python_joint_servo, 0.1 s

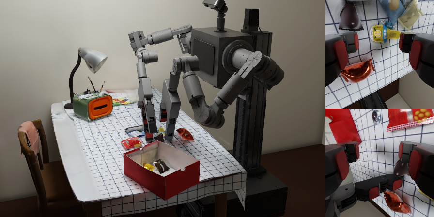R joints -19 69 9 -104 -104 -54 -94, 393 49 63, 8 66 -74, -10 -74 -67, 106. L joints -126 -99 156 -114 -42 103 -86, 282 -35 48, -5 -46 -88, -14 -87 47, 106. Camera 943 1740 851, -32 -88 -34, -94 34 0
right.servo_j([-0.324, 1.199, 0.158, -1.815, -1.816, -0.940, -1.634])
right.gripper.move(0.106)
left.servo_j([-2.194, -1.726, 2.725, -1.983, -0.733, 1.792, -1.492])
left.gripper.move(0.106)

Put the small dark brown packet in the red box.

right.servo_j([-0.330, 1.193, 0.153, -1.832, -1.831, -0.934, -1.619])
left.servo_j([-2.197, -1.725, 2.713, -1.965, -0.740, 1.783, -1.477])
